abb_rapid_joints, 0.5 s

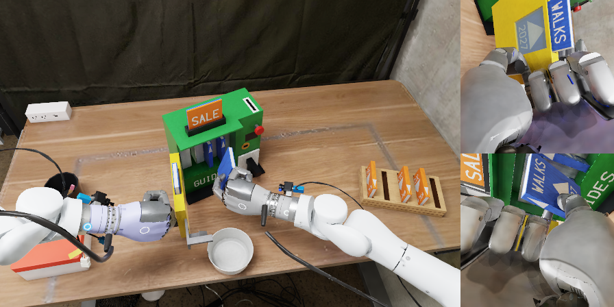R joints -44 -42 -41 -109 -137 6 -17, 555 6 138, 98 8 -20, 0 -93 -36, 9, tips -57 -152 226, -55 -169 227, -30 -142 132, -9 -145 129, 10 -152 121. L joints -67 74 160 -109 109 12 45, 480 176 163, 83 -27 -48, -31 -95 0, 0, tips -46 170 207, -49 177 211, -24 157 120, -4 160 116, 15 165 107. Camera 35 94 876, 62 -11 -77, -18 -98 0
T_ROB_R: MoveAbsJ [-43.6,-41.7,-41.5,-109.3,-137.2,6.2,-17.1], vmax, fine, tool0;
T_ROB_R: g_MoveTo 8.5;
T_ROB_R: Set_thumb [-57.4,-151.7,226.1];
T_ROB_R: Set_index [-55.4,-168.6,227.4];
T_ROB_R: Set_middle [-30.1,-141.9,132.1];
T_ROB_R: Set_ring [-9.4,-144.7,128.6];
T_ROB_R: Set_little [9.5,-152.0,120.9];
T_ROB_L: MoveAbsJ [-66.7,73.5,160.1,-108.6,109.5,11.6,45.1], vmax, fine, tool0;
T_ROB_L: g_MoveTo 0.0;
T_ROB_L: Set_thumb [-46.3,170.0,207.1];
T_ROB_L: Set_index [-48.8,176.6,211.2];
T_ROB_L: Set_middle [-24.5,157.5,119.7];
T_ROB_L: Set_ring [-3.6,159.5,115.9];
T_ROB_L: Set_little [15.3,165.5,107.4];

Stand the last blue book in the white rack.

T_ROB_R: MoveAbsJ [-40.1,-42.0,-43.1,-109.5,-138.5,10.1,-19.5], vmax, fine, tool0;
T_ROB_R: g_MoveTo 0.0;
T_ROB_R: Set_thumb [-57.5,-151.5,226.2];
T_ROB_R: Set_index [-55.3,-168.5,227.4];
T_ROB_R: Set_ring [-9.4,-144.7,128.5];
T_ROB_L: MoveAbsJ [-66.6,73.6,160.5,-108.5,109.5,11.2,45.3], vmax, fine, tool0;
T_ROB_L: Set_index [-48.6,176.1,211.0];
T_ROB_L: Set_ring [-3.6,159.5,116.0];
